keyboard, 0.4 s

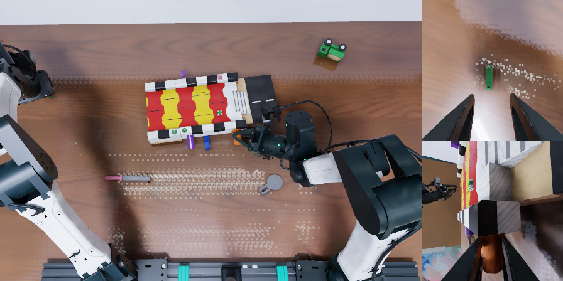R 55 753 295, -84 39 38, 43 90 4, 20. L -500 729 439, -18 87 47, 94 1 34, 41. Camera 794, -2 93 35, 100 2 0

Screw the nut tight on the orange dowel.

R> f1 x1
